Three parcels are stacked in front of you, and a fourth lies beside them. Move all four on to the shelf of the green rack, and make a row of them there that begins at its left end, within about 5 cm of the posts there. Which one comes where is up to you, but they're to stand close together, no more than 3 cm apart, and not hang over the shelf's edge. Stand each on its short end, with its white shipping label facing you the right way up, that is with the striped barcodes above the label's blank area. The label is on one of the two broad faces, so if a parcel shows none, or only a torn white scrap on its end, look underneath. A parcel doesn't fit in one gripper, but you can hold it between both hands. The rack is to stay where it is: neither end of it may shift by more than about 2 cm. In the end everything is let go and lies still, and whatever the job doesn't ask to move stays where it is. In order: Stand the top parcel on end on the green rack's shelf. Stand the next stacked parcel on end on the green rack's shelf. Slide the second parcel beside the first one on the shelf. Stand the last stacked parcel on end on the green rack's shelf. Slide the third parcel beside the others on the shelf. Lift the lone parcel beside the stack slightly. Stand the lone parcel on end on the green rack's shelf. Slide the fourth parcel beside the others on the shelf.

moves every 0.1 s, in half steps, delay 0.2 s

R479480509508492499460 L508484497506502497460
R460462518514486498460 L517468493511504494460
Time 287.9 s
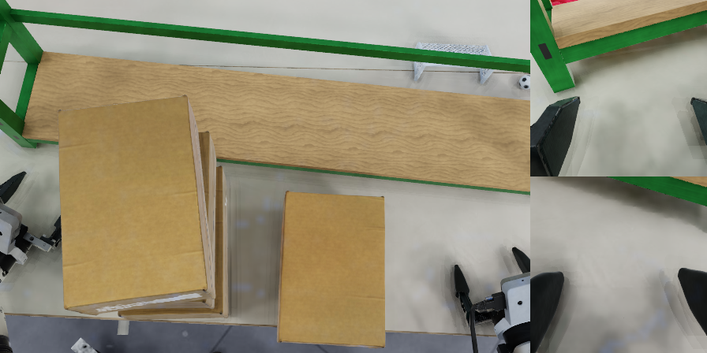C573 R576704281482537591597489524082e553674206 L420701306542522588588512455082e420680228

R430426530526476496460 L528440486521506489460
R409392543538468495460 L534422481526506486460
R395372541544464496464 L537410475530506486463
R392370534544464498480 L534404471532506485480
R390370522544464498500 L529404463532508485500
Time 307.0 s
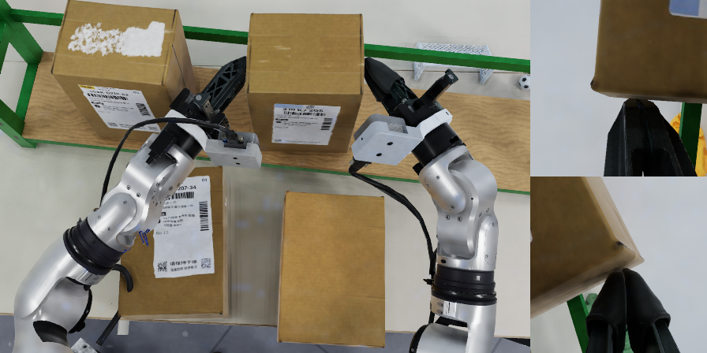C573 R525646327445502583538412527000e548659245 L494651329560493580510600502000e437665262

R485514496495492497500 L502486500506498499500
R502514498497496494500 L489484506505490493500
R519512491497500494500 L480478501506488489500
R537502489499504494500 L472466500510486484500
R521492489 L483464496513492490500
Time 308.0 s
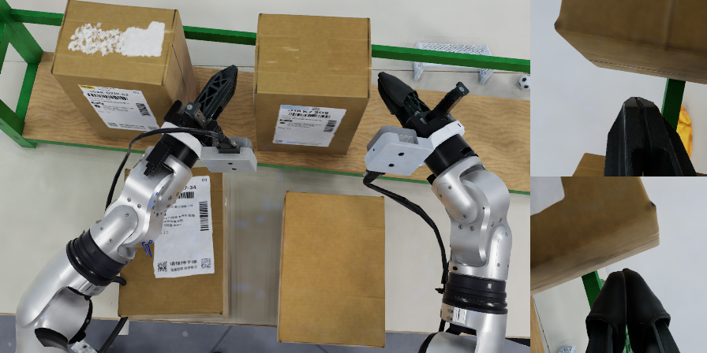C573 R530652326446508584534411530000e550659243 L490654329554491584515599500000e436668260

R496490501 L502476500508500499500
R498494500 L502482500
L500490502
L502496500
hold
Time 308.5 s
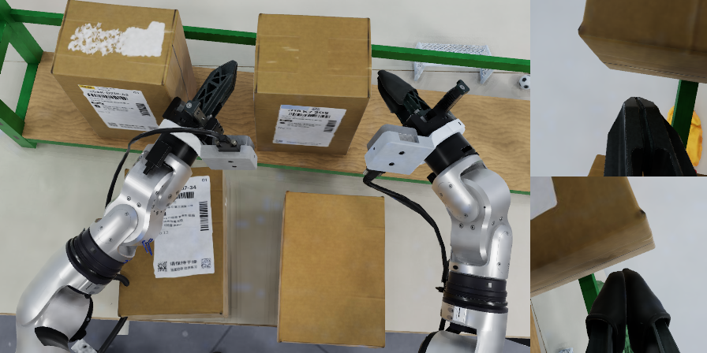C573 R530650326446507584534411530000e550659243 L490651329554488584515599504000e436668260

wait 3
R506528499486502504500 L493500481493504493500
R514558500475506508500 L487500464488510488500
R512598500454510517500 L472502431479516479500
R504622499441510523500 L459504411472520474500
R470594500453502521500 L460500419475518477500
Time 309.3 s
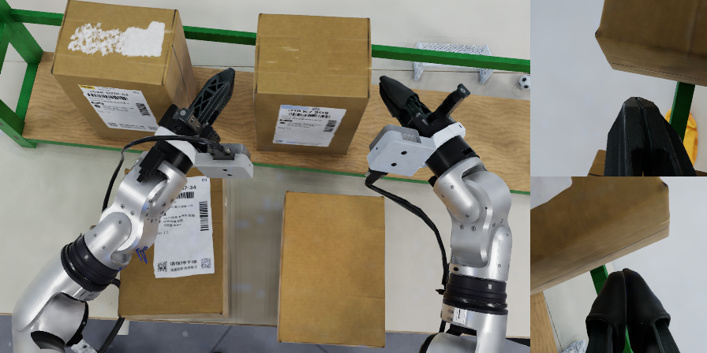C573 R532658326448516584539417540000e549660243 L488651324556490582521598498000e433670257

R444556502472496516500 L465496440481514482500
R426524505487492510500 L458506462482508486500
R420508505495490509500 L449520469480506489500
R410504505499488506500 L444526476478504491500
R410500505501490504500 L441530480478502491500
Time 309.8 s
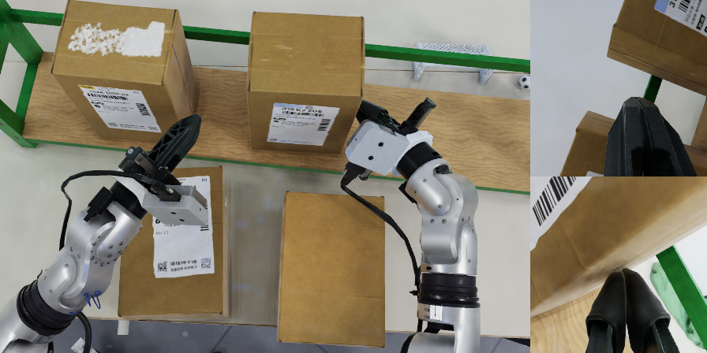C573 R522671326444528578548434557000e545664244 L477653311561495579533592480000e423673246

R414500504500492500500 L439534484479500493500
R414500504500492498500 L439538484479500493500
R411498503500490498500 L444540488481500495500
R411498501499490496500 L448540487483500494500
R411496501501490494500 L450544487483500496500
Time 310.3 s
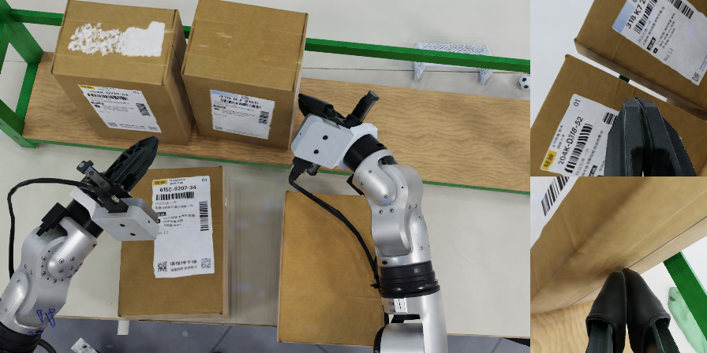C573 R505671328440527575546435561000e538665248 L464661308560504580538586466000e416673236

R405498500501488494500 L449550485483500496500
R399498500501490492500 L451554485483498496500
R403498502501492490500 L455554482483498496500
R413498500500496486500 L461550481483498496500
R421500499500498484500 L465548483485500496500
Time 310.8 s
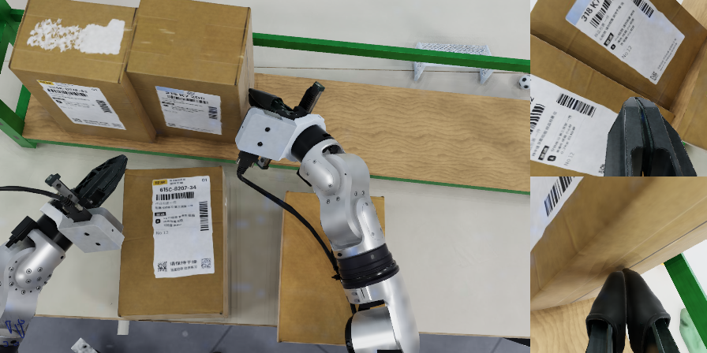C573 R488670330439531573542434562000e530664252 L453671305559512580541581458000e413673228

R445502496500498488500 L480532487490500497500
R467502493501496494500 L491518491494500499500
R503502490493498495500 L490520489492500499500
R533502489487504492500 L486528486490500497500
R527500490489504494500 L488526488492500497500
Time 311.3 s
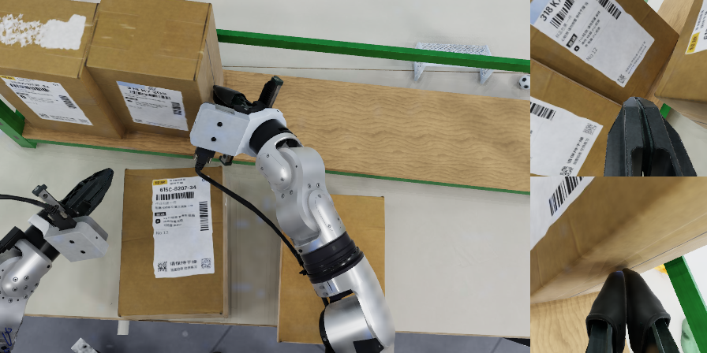C573 R480670330441536572537433564000e525662255 L449676304558515580542579455000e413673225

R511502494493502497500 L495516491494500499500
R495502497 L497510494
L497510494
L497510494
L497510494
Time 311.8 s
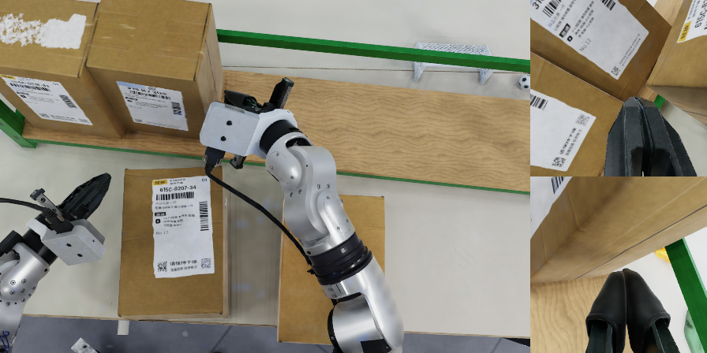C573 R484671329444542571536435567000e527661254 L448678303558516580543577453000e413673224

L497506494
L499504496
hold
hold
hold
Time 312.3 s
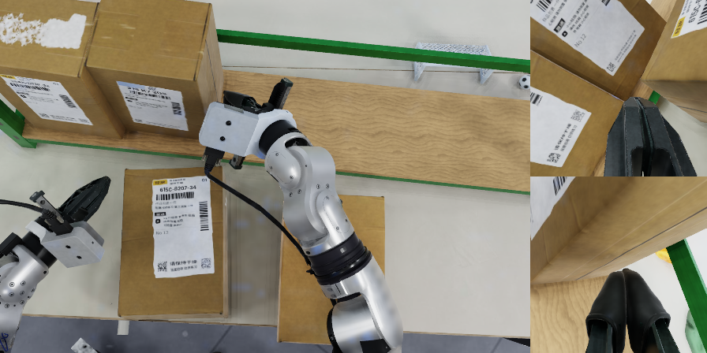C573 R484671328443542571536435567000e527662254 L447680302558518580543576452000e413673223

R508498483500498502500 L496506499498502500500
R515496465497496505500 L492512497
R527492435495494507500 L487520494494502499500
R536488416493494507500 L485524492492502499500
R542488399495498507500 L482528490490502499500
R541490393495502509500 L480528491490502501500
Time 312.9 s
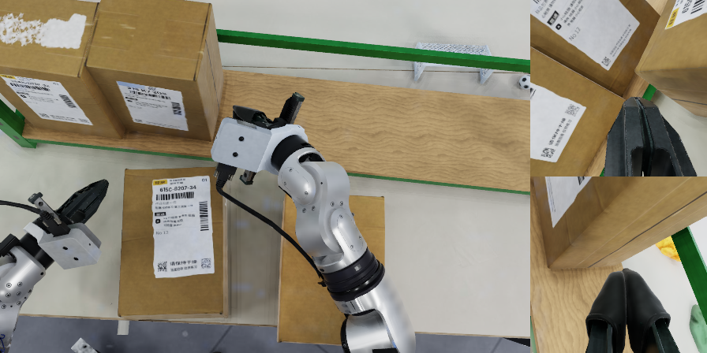C573 R489671319441543569536438570000e532667249 L446683301559521578542575449000e412672223

R529500395495516519500 L480532489490502501500
R518508400494528527500 L482532486490504501500
R494530432484542531500 L488536486490506501500
R478550459474550530500 L492538485490506501500
R471574482466540515500 L502532488490506501500
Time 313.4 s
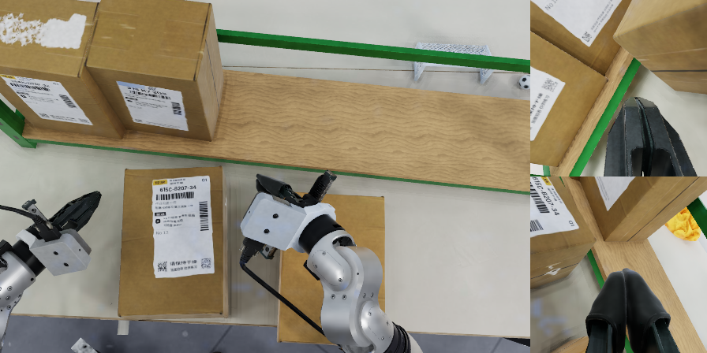C573 R494672298445539574555450567000e537677236 L442689299560527575540571442000e412672222

R481588493465530497500 L509524491492506501500
R492566499476516489500 L509516495496506501500
R495538497487506492500 L506508497
R501518496495502495500 L504506499
R499512496 L504504499
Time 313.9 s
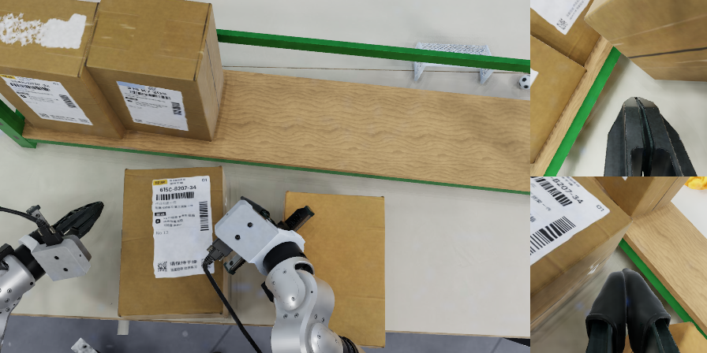C573 R489683296457550576570465562000e527681235 L442693297562531572538568438000e412672222

R499510496 L504504499
R502510498 L504504497
R502508498
R500506498
R500504498
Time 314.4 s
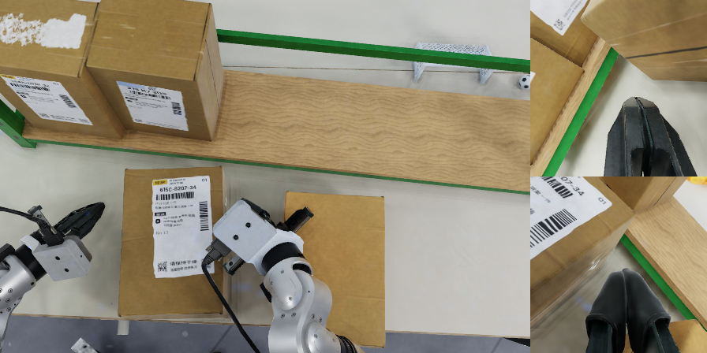C573 R489684296458551575570465563000e527681235 L442694297563531572537568437000e412672222

hold
hold
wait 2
R498496498502496500500 L502500500
R495494495504490499500 L504500501
R490490487506482499500 L506500501500502498500
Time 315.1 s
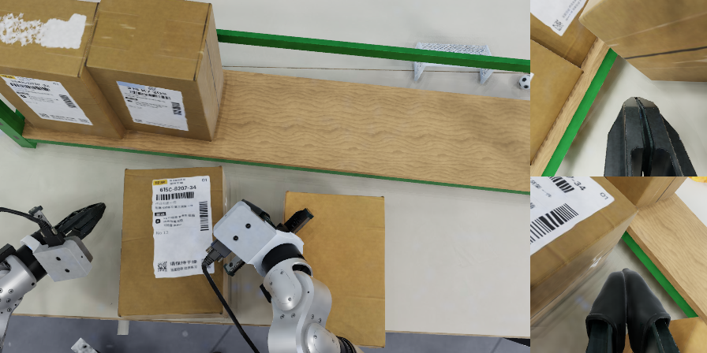C573 R489685296458551575570465563000e528681235 L442694297563531571537568437000e412672222

R483486480508476499500 L506500501
R483484478508474497500 L506502501
R480484475508474497500 L508502499498502498500
R481490481505474493500 L510502501
R482496486503474490500 L510502501500504500500
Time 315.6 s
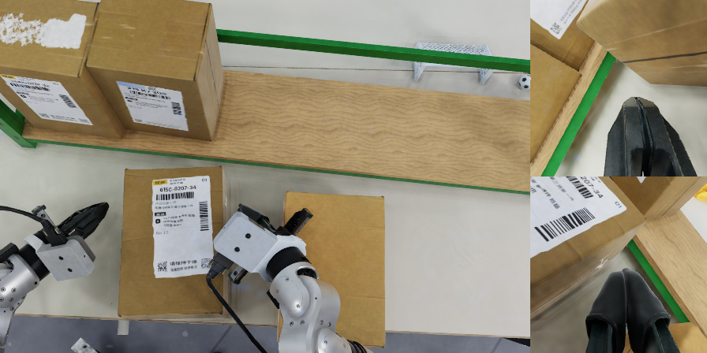C573 R488682292449548571559459570000e532680234 L444694297564531571537568437000e413673223

R486502490500476488500 L510500501
R491504491498478486500 L508502499500504500500
R491508495494480485500 L508502499
R490512501492480485500 L508502499
R491520505488484484500 L508502499498504500500
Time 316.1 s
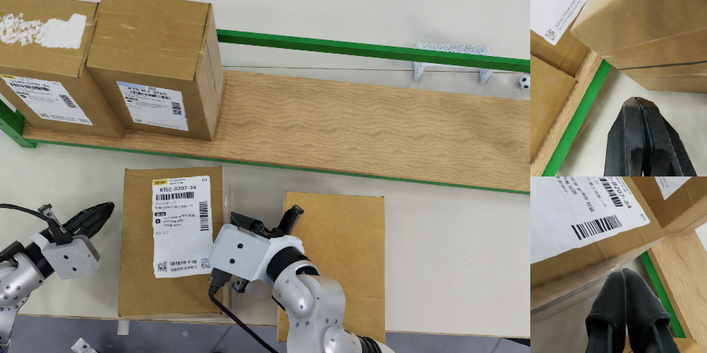C573 R486682290443553563541453578000e536677237 L446694297565530569536568436000e413673223

R494522511485488482500 L508500499
R498522514483490482500 L508500499
R502522514483492482500 L506500501
R504520516481496482500 L506500501500502498500
R504518516481498482500 L506500501
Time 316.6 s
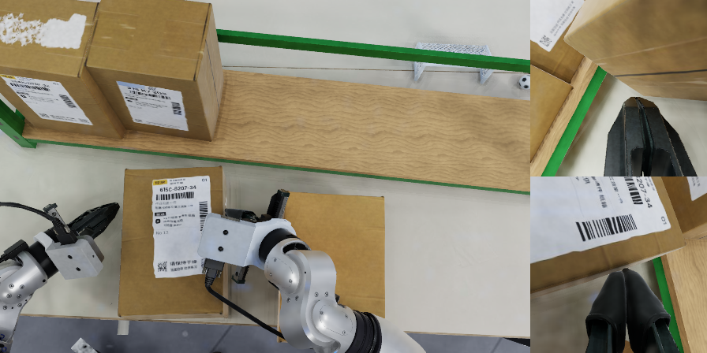C573 R484687293445566551526455586000e536672243 L447695297567531568535568435000e413674224

R506524515482500484500 L508502499500504498500
R504530514480500489500 L510502499
R502528514480502491500 L510500501
R500524516480502491500 L510500501500504500500
R500518512481502495500 L512500500
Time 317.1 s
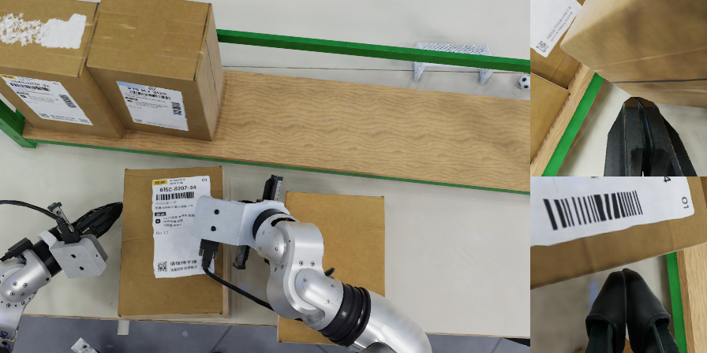C573 R485692296453578541520464591000e534667249 L449695297568530567534567434000e414674225

R497514510480500501500 L512502500500504500500
R491506505479496509500 L514502498500504498500
R484498504480494513500 L516500500500506498500
R473488498481488519500 L521498495500508498500
R464482491481482521500 L525496492502512498500
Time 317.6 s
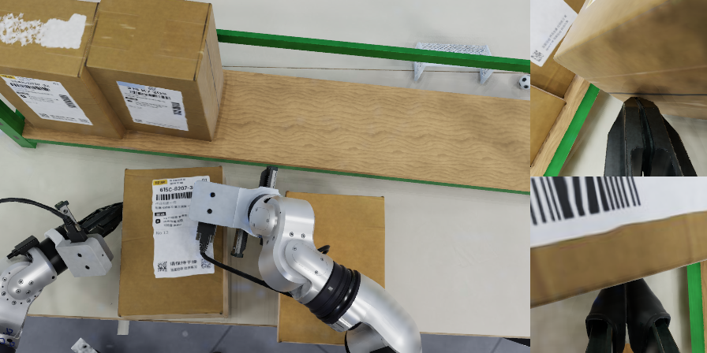C573 R484697297454584528518478596000e531664251 L452695297570529565533567434000e414674226

R469480492488486518500 L523494491502510498500
R475480494496490513500 L521496491502510498500
R472466490498486516500 L521478489509510495500
R470452486499482524500 L520462485517512491500
R468430476507474533500 L523440475525516488500
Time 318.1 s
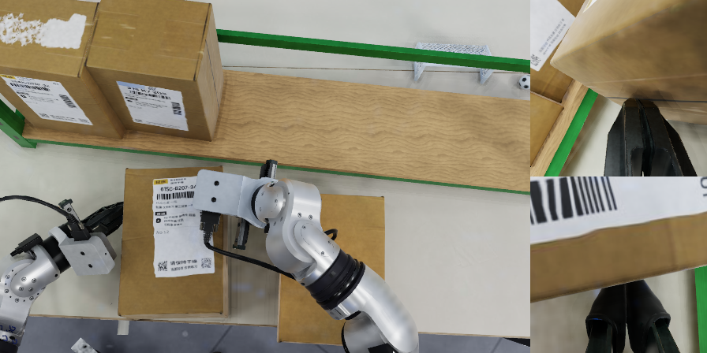C573 R484697297449584520516487598000e531663252 L452695298571529564532567433000e414674226

R465412469516468540500 L521424465530520486500
R467392466528466542500 L521406463534522485500
R467380466539466545500 L521394465538522486500
R468370474547472544500 L518386473543518488500
R471366482551476543500 L517382479545516488500
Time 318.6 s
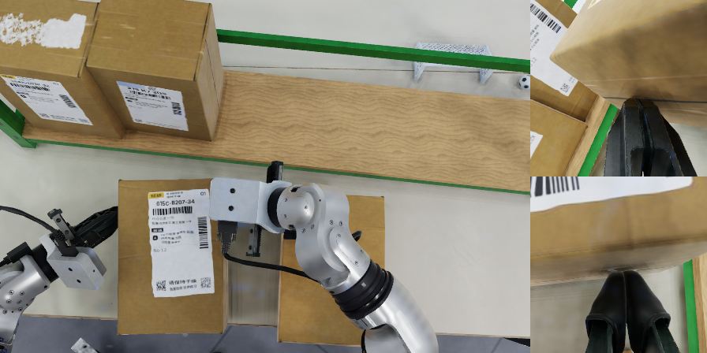C573 R484685292431570519506479598000e537665249 L453683293577514562532576443000e413673223

R472364486553480543500 L518378483547514487500
R476364487554480541500 L518378481547514487500
R478362485554482539500 L517376479549514489500
R479360483554484537500 L519376477549514491500
R481370482547486534500 L519386477543510492500
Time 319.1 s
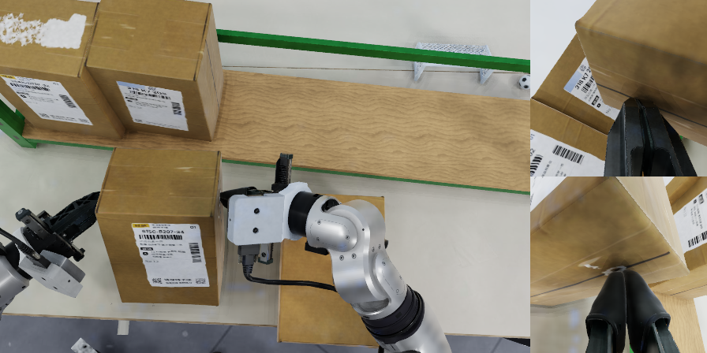C573 R483662292416543533508450586000e541666245 L452660293578490562538586466000e412671224

R486382484541486531500 L517400477537508493500
R486418484527488520500 L516438482524508497500
R483448482516488514500 L514466486514508500500
R483468482509488507500 L514486486507508503500
R481472482509488507500 L514488486507508503500
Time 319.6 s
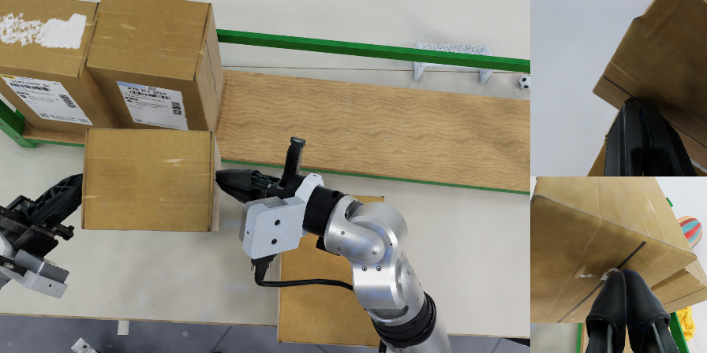C573 R483646293411523538515434574000e541666246 L453644292577473558543589484000e411670227

R484474484507488507500 L514488486507508503500
R484476484507490505500 L516490486507508503500
R484476484507490505500 L516490486507508503500
R484476484507490505500 L516490486507508503500
R484476484507490505500 L514490486507510503500
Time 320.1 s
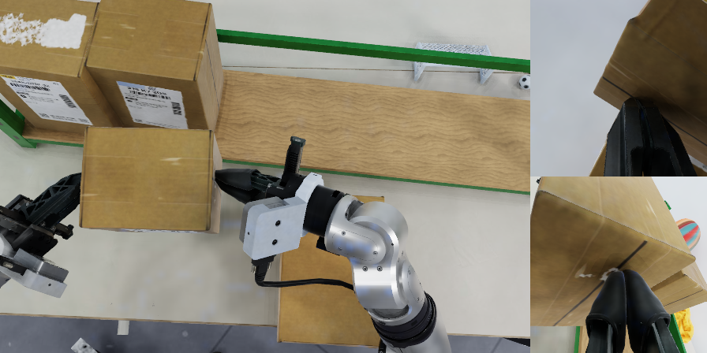C573 R483646293410523538515434574000e541666246 L453644292577474558543589484000e411670227

R484476484507490505500 L514490486507510503500
R484476484507490505500 L514490486507508503500
R484476484507490505500 L516490484506508501500
R484476484507490505500 L516490484506508501500
R484476484507490505500 L516490484506508501500
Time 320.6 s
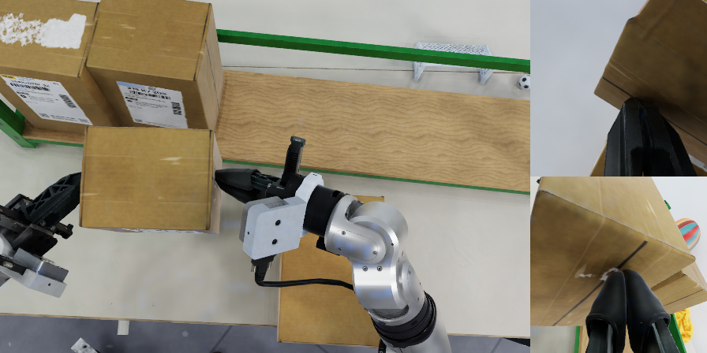C573 R483646293410523538515434574000e541666246 L453644292577474558543589484000e411670227

R484476484509490505500 L514492486505508503500
R484476484509490505500 L514492486505510503500
R503464479507490507500 L540478480504516501500
R525452476505492509500 L563466477504522499500
R557436474502496514500 L595450474503526495500
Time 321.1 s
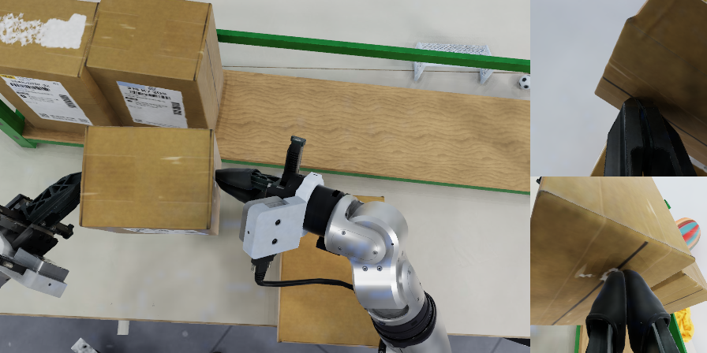C573 R484645293410522539515434574000e542665245 L453643293577473558543589484000e411670229

R575432475500498516500 L611444474501528492500
R589434483500504514500 L623450482497526494500
R592440491500506514500 L624464492495524497500
R583454514500512512500 L618486519492514503500
R572462536502516514500 L611500543493502507500
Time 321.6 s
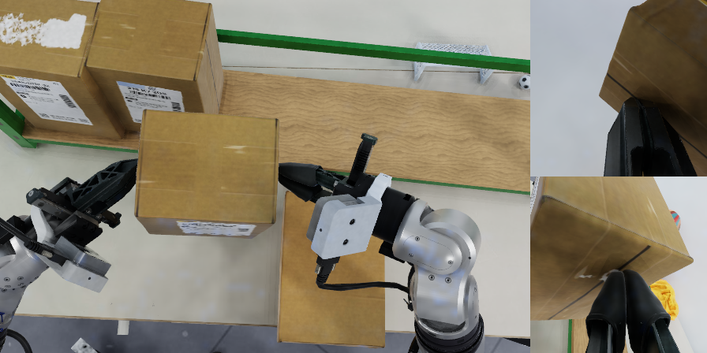C573 R504636292414519547526438574000e548662243 L474629292581465547548585480000e415667240

R550474566506518511500e505474509 L593518571494488517500
R532478584509520509500e493472523 L580530590495478523500
R517490592511520506500 L565546598498470531500
R509502594511520506500 L558554597501468534500
R505514576512516502500 L552560581503472538500
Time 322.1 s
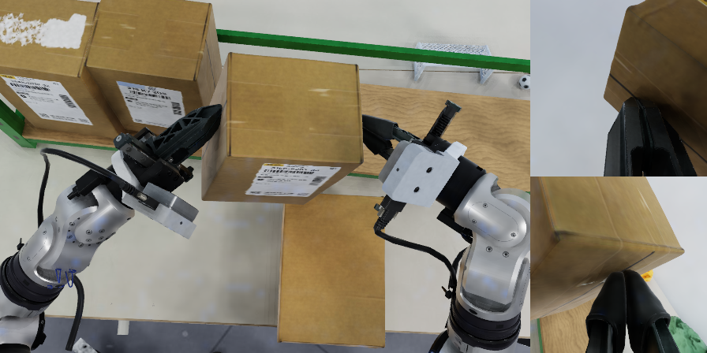C573 R520636310427515567549443566000e550658243 L490628309576471558544588485000e426664257

R503520560512514500500 L552558565505478538500
R494522539514506498500 L546556542509484535500
R490520530514504500500 L540550527511486533500
R484518514512496500500 L533540507510494527500
R480512505508494501500 L528524496509498519500
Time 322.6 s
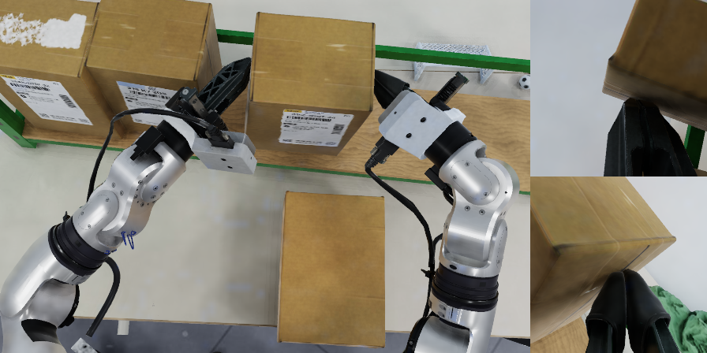C573 R526648325441515579560442556000e546659246 L496646326565494576520598491000e435662263

R478508499506492499500 L523516491506502511500
R479512497504492499500 L523520491503504510500
R479508495502492500500 L523516489501506508500
R479504495500492500500 L522514487499508506500
R493502495500494502500 L511508492498502500500
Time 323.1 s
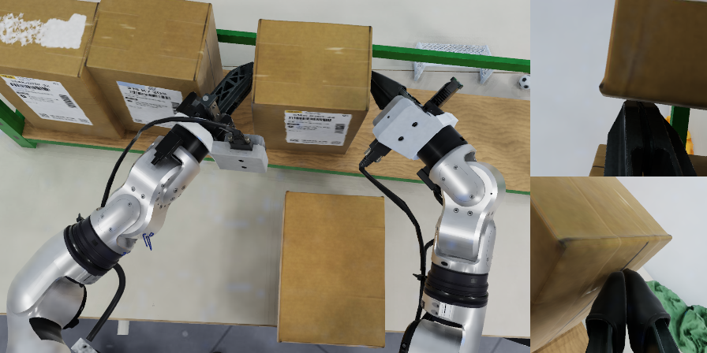C573 R527652326443513581561440552000e546661246 L496651328561497579510599496000e436663263

R509500495502498502500 L498506498499494496500
R529496490504502501500 L491498495501492492500
R544488486504504501500 L485486492502492488500
R537478491507506503500 L487478496505494489500
R518478495505502503500 L490478501505496493500
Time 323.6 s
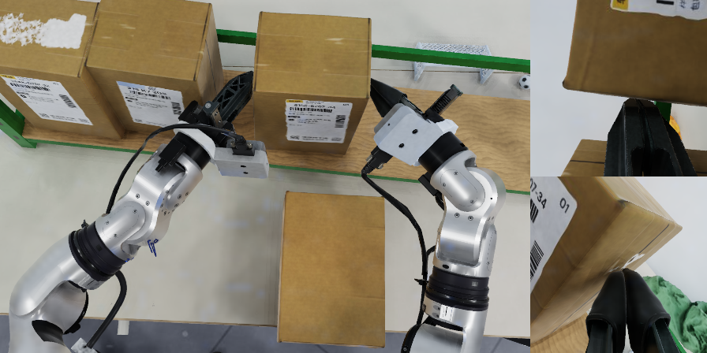C573 R531655325444515581560439553000e546662245 L496655327559499581512599493000e436664262

R504482497 L494480503506498497500
R502482498 L496482503
R502480498505500503500 L496484503
R504482499 L496484503
R502486500 L498486502
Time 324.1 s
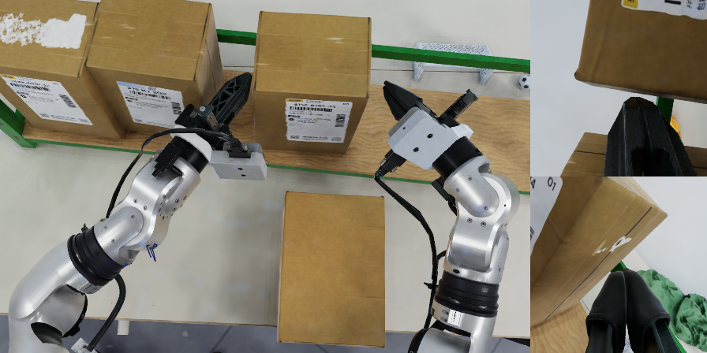C573 R532654324445515582560439552000e547662244 L494654327558497582514599493000e436665262

R502490500 L498490502
R500494500 L500492500
R500496500
hold
hold
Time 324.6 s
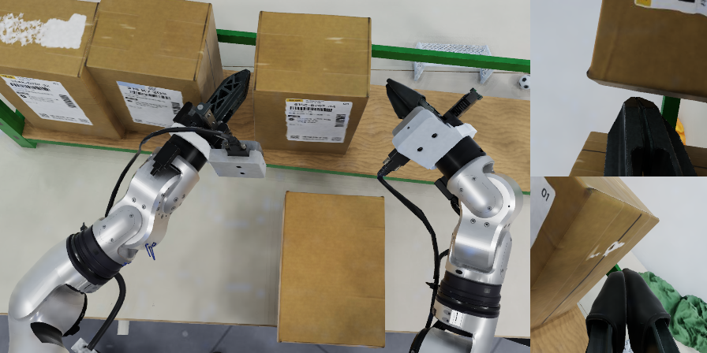C573 R533653324445513582561439551000e548662244 L494652327558495582515599495000e435665262

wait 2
R503528506496504499500 L491500479493506493500
R508556511492508497500 L484500460486514486500
R495596519487512494500 L474508417473528480500
R475622524482514490500 L472512387466540477500
R450586517489504492500 L483510397473536480500
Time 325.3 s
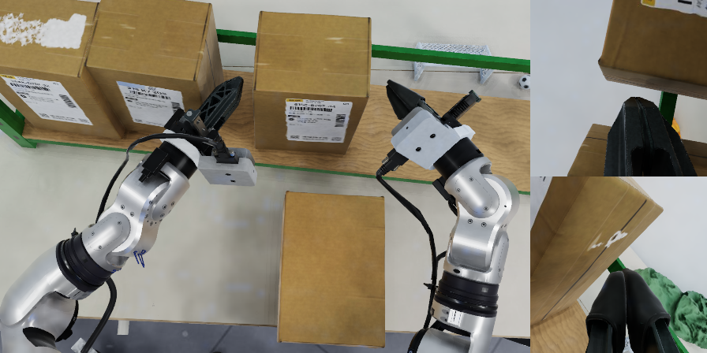C573 R533660326448515584563440550000e546663244 L490653321562498579520597487000e431666258

R437540509495492495500 L499504425482528484500
R434514503497488496500 L502518443482522488500
R428506502499486496500 L498538442479520493500
R421506501499486494500 L497548440477522493500
R421504501499488494500 L502548441479522493500
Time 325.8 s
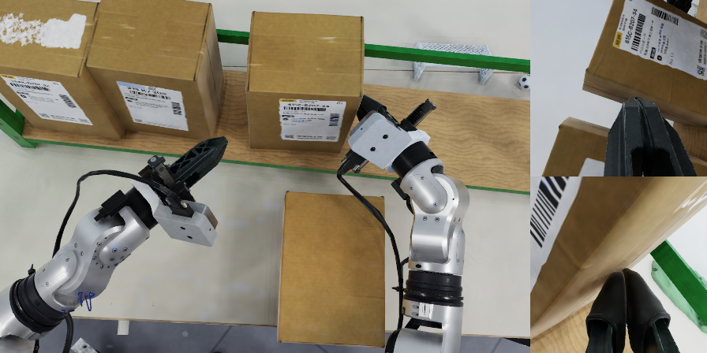C573 R523670329447521582561441554000e541667245 L487657304576503565525591466000e420669248

R427502498499488496500 L503542451481518495500
R431500496502488498500 L502534459485514496500
R453500497502490498500 L501522476490508497500
R465498495502490498500 L500514486493506497500
R497500490499496496500 L501520482492506497500
